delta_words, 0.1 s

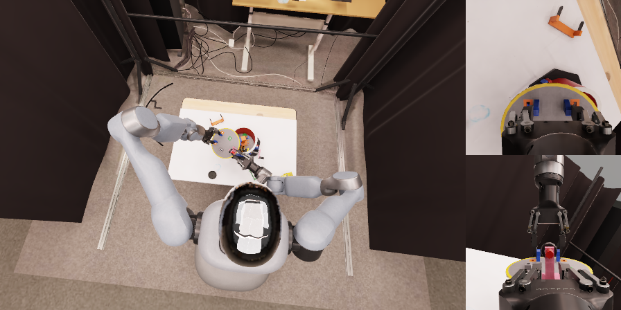R 18 1201 418, -75 8 66, 56 -47 69, 25. L -71 1224 508, 45 87 22, 57 -46 68, 56. Camera 1400, 1 95 31, 100 -1 0

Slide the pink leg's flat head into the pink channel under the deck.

R right 10 up 2 near 9 tipaway 0 open 1 L right 2 up 1 near 1 tipaway 0 close 13
